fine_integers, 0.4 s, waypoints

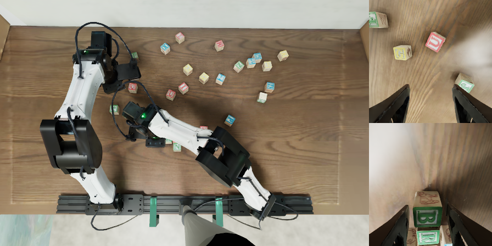R 241 109 30, 1 1 -100, 100 0 1, 43. L 428 256 124, 24 1 -97, -92 -31 -23, 52. Camera 29 18 909, 30 -1 -95, 1 -100 1
24057,10926,3019,22206,22206,151,4327,42772,25619,12356,-24163,17455,-2847,5161

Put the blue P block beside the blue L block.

24120,8407,10185,23786,20705,2414,6018,42606,25095,12269,-23533,18437,-3149,5278
